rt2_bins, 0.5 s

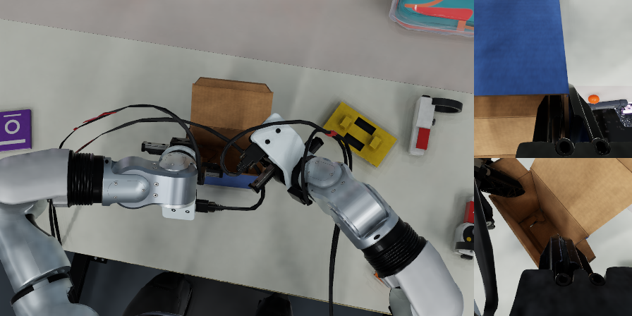R 321 1 129, 29 62 -72, 89 -45 -2, 0. L 308 110 92, 51 11 -85, -18 98 2, 3. Camera 115 -26 899, 24 7 -97, 28 -96 0

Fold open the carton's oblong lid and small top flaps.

0 128 126 118 118 134 128 255 128 128 128 128 128 128 253
